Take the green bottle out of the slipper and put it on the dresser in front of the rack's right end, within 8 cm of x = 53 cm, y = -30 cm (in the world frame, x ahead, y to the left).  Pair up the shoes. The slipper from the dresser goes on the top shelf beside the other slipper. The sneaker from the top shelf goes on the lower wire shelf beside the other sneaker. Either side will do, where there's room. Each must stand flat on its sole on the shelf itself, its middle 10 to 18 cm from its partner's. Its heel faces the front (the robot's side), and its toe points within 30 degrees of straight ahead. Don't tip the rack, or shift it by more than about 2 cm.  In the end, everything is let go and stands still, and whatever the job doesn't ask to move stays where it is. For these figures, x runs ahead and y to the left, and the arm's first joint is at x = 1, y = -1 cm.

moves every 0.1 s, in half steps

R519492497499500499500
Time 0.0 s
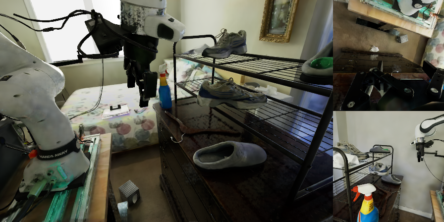C526 R477542355477594523454468583088e376454350

R537484497498502494500
R574468493496502490500
R604452491494504487500
R632440489492504485500
R651434489494506484500
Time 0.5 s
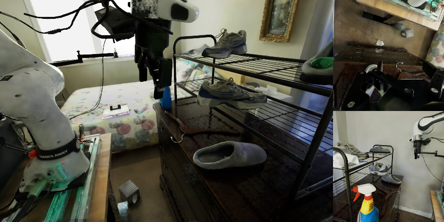C526 R489535353486597521452475584088e381453351

R661432488494506484494
R665432487494508484494
R667432486491508484487
R667432486491508484492
R667432486491508484486
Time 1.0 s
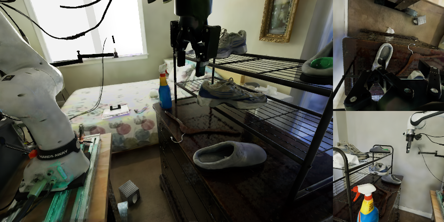C526 R516523350499599515452486587073e398450354

R668432484493510483493
R670432483493510483487
R670432483493510483493
R671432482493510483486
R671430482491510481490
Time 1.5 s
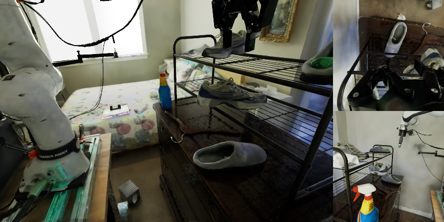C526 R542512347511599510456496589056e416451359

R673430480491510481493
R673430480488510481500
R667434480490510482500
R660438481490512482500
R636450481491510487500
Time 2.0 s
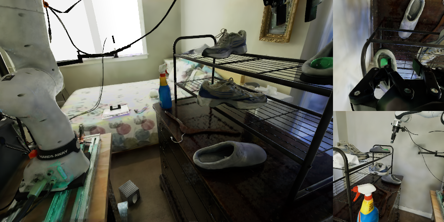C526 R569500345525597504461507592052e436457364

R610458482492508491500
R573472486496506496500
R545480490
R524486494
R513488497
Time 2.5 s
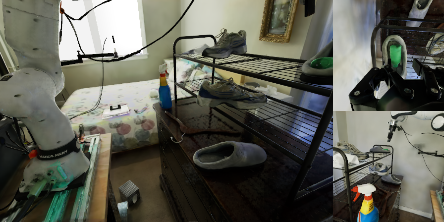C526 R580497343528596500463511592052e446463365

R509490498
R509490498
R507490499
R506492500
R501494501
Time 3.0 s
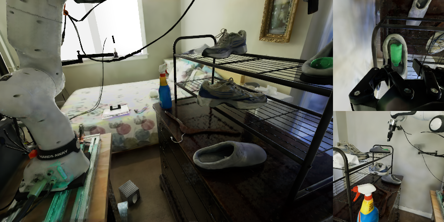C526 R581496343528596500464510593052e449464365

hold
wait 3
R503520500
R509538498
R517564498500498500500
R524584497
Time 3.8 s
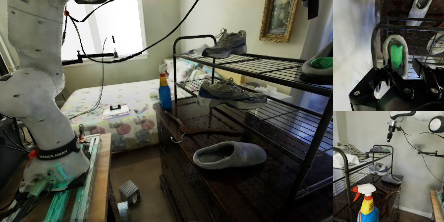C526 R582500343526596500464510593052e450465365

R528592499500496497500
R528592502500494497500
R524582506500492497500
R521574508500492497500
R516556509500494494500
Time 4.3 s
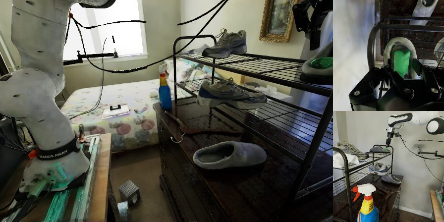C526 R586514341525597500464509593052e453467365

R512544511500494494500
R508532512500494494500
R506526513502494496500
R505518514502494496500
R503514513500494494500
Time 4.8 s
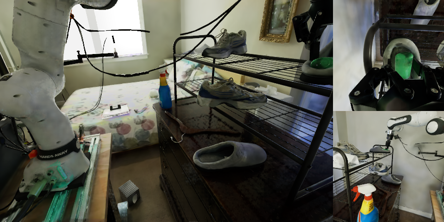C526 R588520341526597500465509593052e453468366

R504510510499492496500
R502508511499492496500
R502506511499494496500
R502506511499494496500
R498506510500494497460
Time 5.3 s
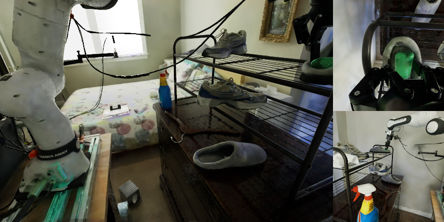C526 R589521342527596500463510592051e453468366

R495504507500496497460
R493498504500498500460
R491496502500500500460
R492494500500500500460
R494496500500500500460
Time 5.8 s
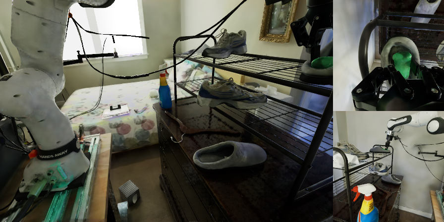C526 R588522343528596501462510592040e452467366

hold
hold
hold
R503500497
R495484497
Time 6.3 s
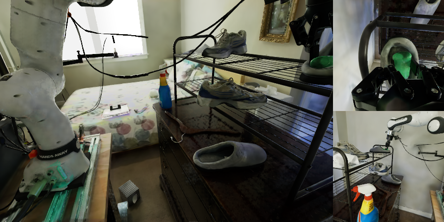C526 R588521343528596501462510592040e451466366

R486468494
R478452493
R471444494
R472458498
R477476499
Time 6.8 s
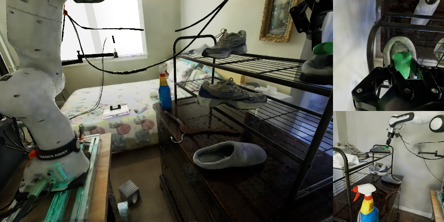C526 R586514342530595501462511592040e449464365

R484492500
R487504501500502506490
R490506501500502506490
R490504501500502506490
R492500500
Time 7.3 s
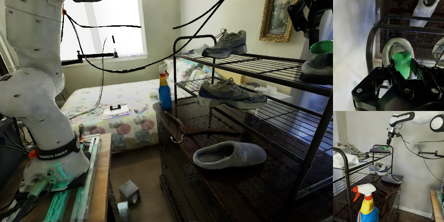C526 R584514342529596501461511591040e448464365

R496498498
R497496497
R500494497
R501494499
R504496499
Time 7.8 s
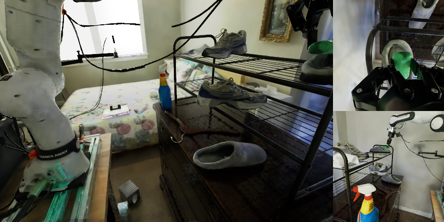C526 R583514342528596501462510592040e448464365

R504498499
R504500499
R504500499
R504502499
R504502499
R504502499
R504502499
R504502499
R504504499
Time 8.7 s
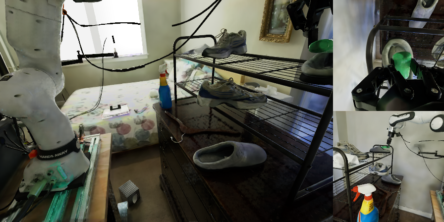C526 R584513342528596501462510592040e448464365

R501502499
hold
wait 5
R486494496503502497490
R472486490503502495490
R443478481506504489490
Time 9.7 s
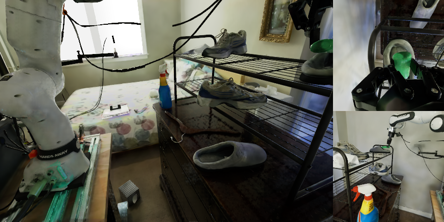C526 R583512340528596500463511592040e446463365

R416472478508506485490
R382482476511508482490
R355494479514508482490
R342524485515506484490
R336548490516504485490
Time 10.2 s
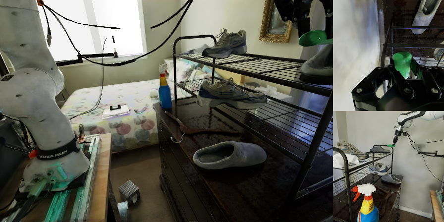C526 R567508331536593501471510595040e428454361

R349580498515504490490
R361600503512504492490
R385622509510504496490
R404634510509504498490
R430648511507506499490
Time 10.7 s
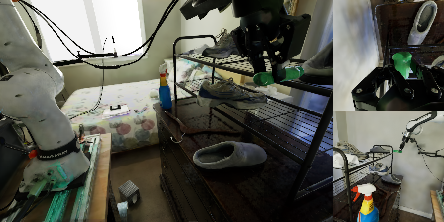C526 R548524327536593504475505597040e410450356

R450656513504506502490
R466660516505506503490
R481662517505506503490
R492664515505506503490
R501666513504504504490
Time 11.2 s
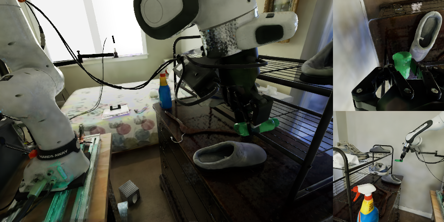C526 R542555327532595506481500598040e416451357

R505668512502504506490
R508668509502504506490
R509668508502504506490
R510668505502504506490
R512654505501504504490
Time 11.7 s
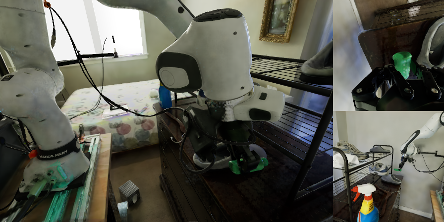C526 R543584329526596508486496599040e436457362

R515640502501504504490
R514614498
R513592497500502503490
R510566496
R509548498
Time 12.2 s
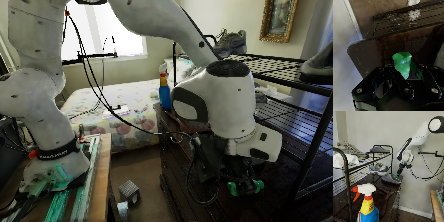C526 R544603329521597508489494599040e451466364

R506528498
R501514499
R500506500
hold
R499502501500500494516
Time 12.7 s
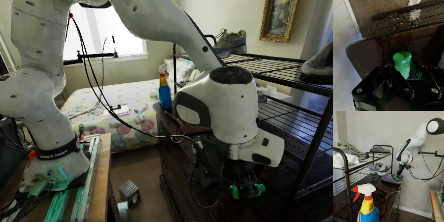C526 R546605329521597508489494599040e453468364

R496504501500500494516
R493504501500500497516
R490504501499500499510
R489504502
R490502504
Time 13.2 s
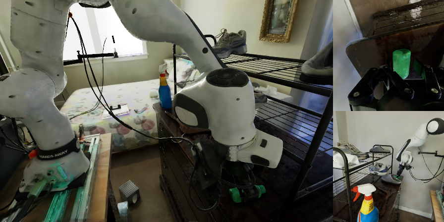C526 R546606328523597508489495599056e453468364

R493500504
R496496501
R499494501
R499494501
R499494501
R499494501
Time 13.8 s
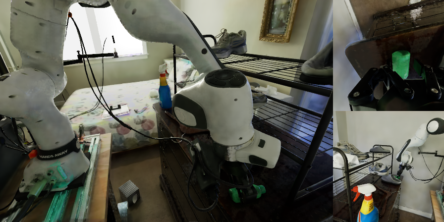C526 R545606328523597508489495599056e453468364

R499496501
hold
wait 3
R496484498
R490466498
R485450508
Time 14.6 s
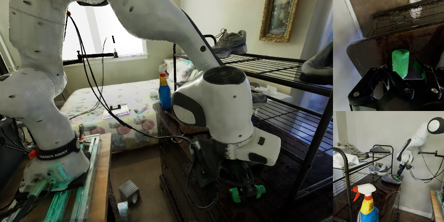C526 R545604328524597507488495599056e451466364

R478440517
R470436548
R463438573500502503500
R456442604499502501495
R452446623499502499495
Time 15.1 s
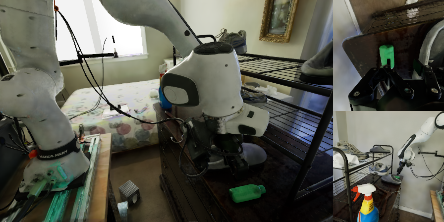C526 R542593338524597507488496599053e441459365

R448452634497502497490
R447458636497504497494
R450464627497504497495
R454468616
R463474591
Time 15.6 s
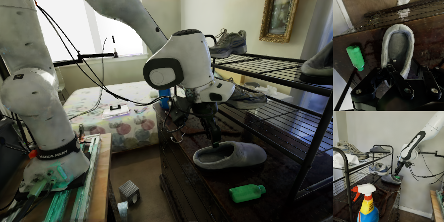C526 R534587364526597505487498599044e427453366

R472478571500504497500
R482486537500504497500
R492492515
R497496503
hold
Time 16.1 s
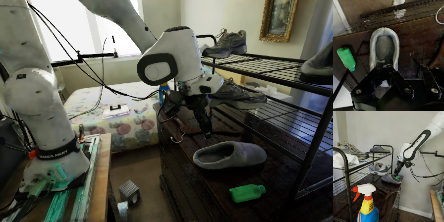C526 R530585371526596506487498599044e423452365

R503500497
R504500496
R504500496
R503500497
hold
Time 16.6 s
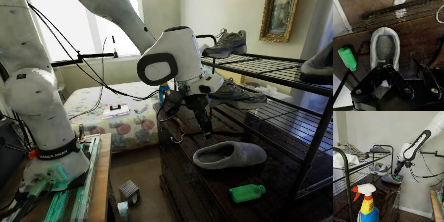C526 R530584371527596505488498599044e422452365

hold
hold
hold
R506516500
R510530499
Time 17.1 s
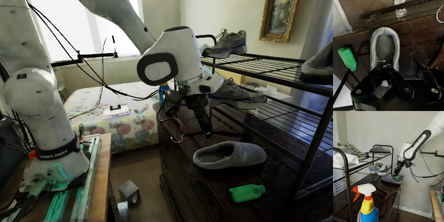C526 R531585371527596505489498599044e423452365

R516552500497498500500
R518568500
R523576501
R527576503
R530568503
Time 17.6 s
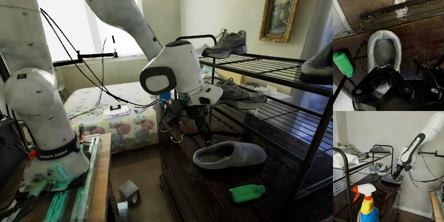C526 R531594372527596504489499599044e431455371

R531560499
R529550496
R527542497
R523530499
R518520500
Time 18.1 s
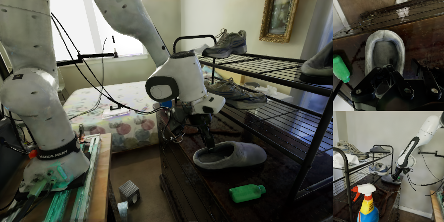C526 R534601371527596503489500599044e438458374

R516514500
R514510501
R513510502
R513510502
R511510501503498500460
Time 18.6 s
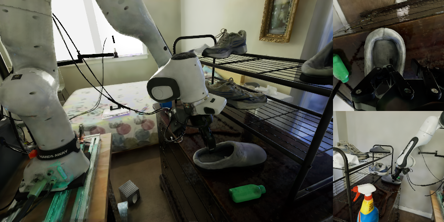C526 R535602372527596504488499599043e439459374

R507508499501498501460
R504504499500498500460
R500502500500498500467
R498498504500500500477
R497498503500500500482
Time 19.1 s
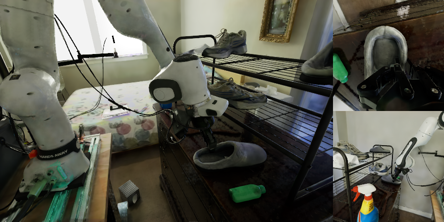C526 R536603371527596504487499599019e440459374

R497498503500500500482
R497498503500500500482
R497498503
R497498503
R497498503
R497498503
R485490498
R473484494
R461476489
R453468483
R460470485
R471472488
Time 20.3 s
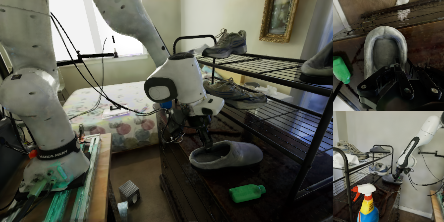C526 R532601370527596504486500599019e437458373

R481478493
R486484496
R489488497
R490490495
R490490495
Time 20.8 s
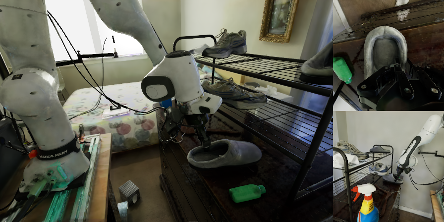C526 R530600370527596504487500599018e435457372

R493492495
R496494498
hold
hold
hold
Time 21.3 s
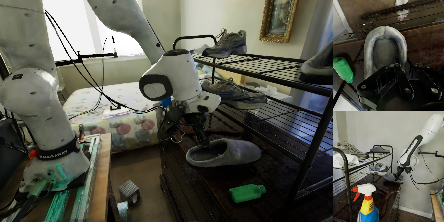C526 R529598370527596504487499599018e433456371

R503502500
R503502500
R503502500
R503502497
R503502497
R503502497
R501502499
R503502500
R503502500
R503502500
R503502500
R503502500
R503502500
R497488497500506506490
R493474493499512511490
R479452489499520523490
R468430488501528528490
R450400486504538531490
